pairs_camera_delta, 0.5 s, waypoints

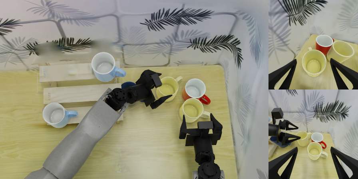R 217 96 1100, -3 -78 62, 100 -5 -2, 89. L 112 -14 1214, 83 -23 51, 39 89 -24, 89. Camera 1292, 0 -26 -96

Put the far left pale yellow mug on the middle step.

R: grip=-1 | L: position x=+23 y=+3 z=+30 rotation rx=-0.1 ry=+0.1 rz=+0.2 grip=+1
